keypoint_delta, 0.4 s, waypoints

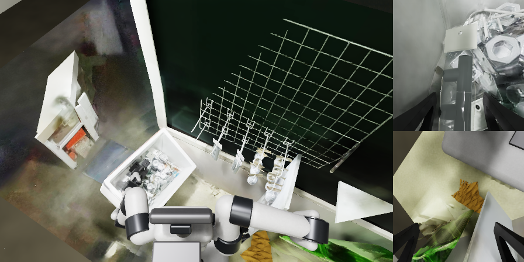R 191 1244 143, 7 91 -40, -35 40 85, 89. L -365 1474 589, 11 65 75, 74 45 -50, 54. Camera 1822, 0 86 50, 100 0 0

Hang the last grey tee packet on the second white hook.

R500500500500500500500500500 L496510508505502497498499502
